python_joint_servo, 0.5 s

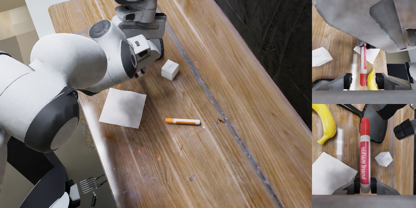R joints 16 32 19 -114 -54 154 33, 532 121 127, 37 -1 -93, 93 0 37, 18. L joints 17 27 -19 -108 -8 112 135, 552 204 168, -36 -26 -89, -93 0 38, 44. Camera 318 -509 1042, 21 46 -86, 92 -40 0
right.servo_j([0.279, 0.559, 0.334, -1.985, -0.947, 2.682, 0.582])
right.gripper.move(0.018)
left.servo_j([0.303, 0.475, -0.331, -1.888, -0.136, 1.963, 2.355])
left.gripper.move(0.044)

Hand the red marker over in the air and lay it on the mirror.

right.servo_j([0.279, 0.559, 0.334, -1.985, -0.945, 2.682, 0.580])
right.gripper.move(0.000)
left.servo_j([0.287, 0.499, -0.331, -1.939, -0.135, 2.038, 2.359])
left.gripper.move(0.040)
